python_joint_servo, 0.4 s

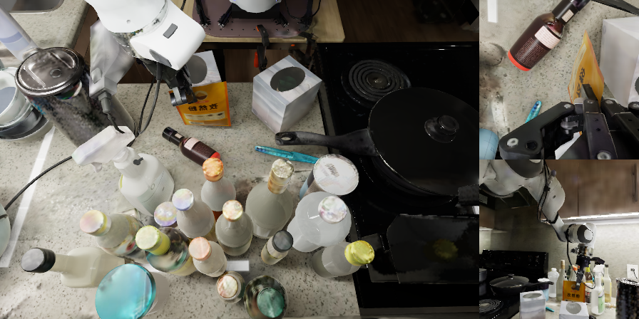R joints -6 23 -13 -100 13 112 -124, 584 -156 172, -13 16 -98, -98 -19 10, 2. Camera 936 -54 592, -45 0 -90, 0 100 0
arm.servo_j([-0.100, 0.404, -0.234, -1.750, 0.232, 1.962, -2.170])
arm.gripper.move(0.002)

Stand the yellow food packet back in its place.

arm.servo_j([-0.087, 0.412, -0.241, -1.689, 0.272, 1.918, -1.995])
arm.gripper.move(0.000)
